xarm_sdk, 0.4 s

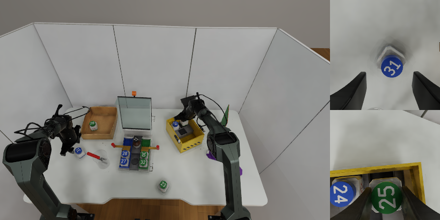R 543 -171 102, 37 14 -92, 38 -93 1, 33. L 343 415 100, 2 14 -99, 99 -14 0, 53. Camera -103 -45 923, 65 -1 -76, 1 -100 2
right.set_servo_cartesian([543.4, -171.4, 102.1, 179.2, -23.1, 22.5])
right.set_gripper_position(279)
left.set_servo_cartesian([342.9, 414.9, 99.6, -179.8, -8.0, 81.8])
left.set_gripper_position(453)

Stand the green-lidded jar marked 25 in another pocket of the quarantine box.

right.set_servo_cartesian([544.5, -166.5, 102.1, 179.6, -24.0, 22.2])
right.set_gripper_position(0)
left.set_servo_cartesian([342.8, 414.9, 99.8, -179.7, -8.0, 81.9])
left.set_gripper_position(463)
